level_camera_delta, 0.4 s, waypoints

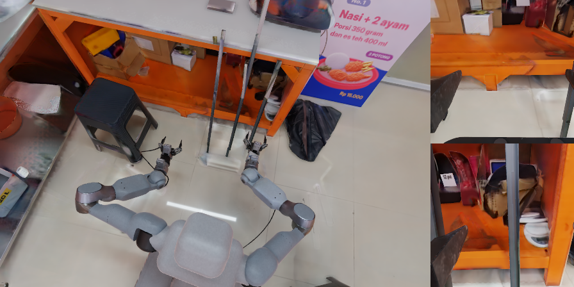R 318 1348 667, 23 11 97, 97 0 -23, 100. L -191 1386 640, 22 21 95, 97 0 -22, 99. Camera 1787, 4 91 40, 100 -5 0

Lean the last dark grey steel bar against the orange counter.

done
